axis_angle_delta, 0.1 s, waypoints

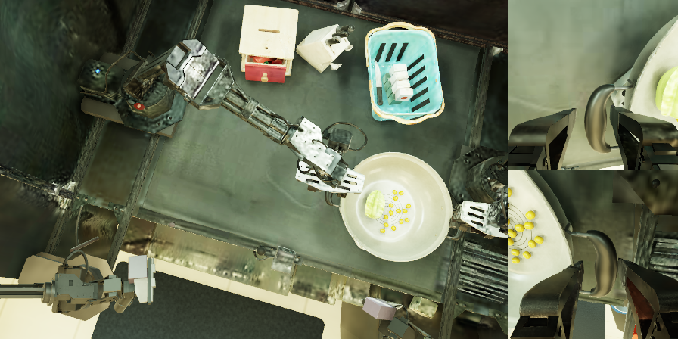R -137 -382 109, -2 22 -98, 1 -98 -22, 35. L -136 -59 94, 1 -18 -98, 0 -98 18, 36. Camera -364 65 1088, 22 7 -97, 27 -96 -1

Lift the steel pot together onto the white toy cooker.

right position: 0.3 -0.1 3.2; rotation: -0.27 -0.96 -0.04 1.7; gripper: 3.7
left position: 0.2 0.1 5.3; rotation: -0.93 -0.37 -0.01 1.5; gripper: 3.7
